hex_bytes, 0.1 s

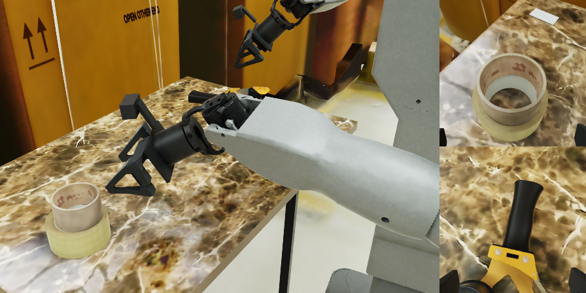R 54 406 1178, -67 73 10, 15 1 99, 75. L -171 417 643, -87 49 6, 6 -1 100, 89. Camera 569, 0 50 87, 100 1 0

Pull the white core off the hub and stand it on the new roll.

8008008008008008002767F17F47DF800800800009
